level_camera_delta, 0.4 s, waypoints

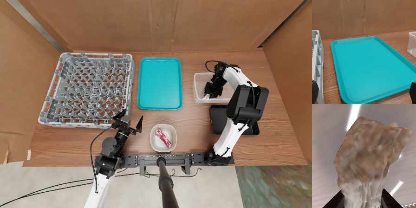R 337 773 324, -7 99 -13, 91 1 -41, 34. L -124 613 155, 38 11 92, 92 -4 -38, 94. Camera 790, -1 95 33, 100 1 0

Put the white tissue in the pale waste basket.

R501461501501500498494 L500500500
